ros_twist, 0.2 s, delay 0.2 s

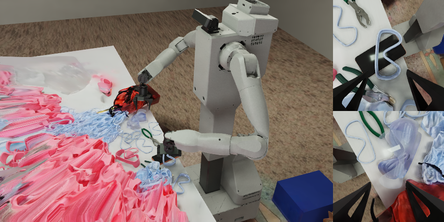R 412 -296 81, 13 28 -95, 90 -43 -1, 83. L 395 190 60, -15 -40 -91, -94 35 0, 89. Camera 875 1506 1325, -27 -78 -56, -94 33 0

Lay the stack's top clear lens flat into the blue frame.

right_twist: {linear: {x: -0.002, y: -0.001, z: 0.000}, angular: {x: 0.00, y: -0.02, z: -0.01}}
right_gripper: {position: 0.084}
left_twist: {linear: {x: 0.000, y: 0.000, z: 0.000}, angular: {x: 0.00, y: 0.00, z: 0.00}}
left_gripper: {position: 0.089}
